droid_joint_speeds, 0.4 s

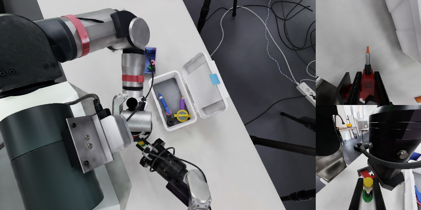R joints -49 -55 85 -93 31 -45 -39, 108 -33 165, -45 83 -33, 88 47 -4, 18. L joints -71 28 -102 -114 -141 -71 101, 115 38 88, -3 -3 -100, 81 -59 0, 26. Camera 182 -23 918, 6 14 -99, 91 -40 0

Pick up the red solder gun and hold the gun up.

[0.02, 0.03, 0.00, 0.06, 0.00, -0.02, -0.03, 1.00, 0.00, 0.00, 0.00, 0.00, 0.00, 0.00, 0.00, 1.00]
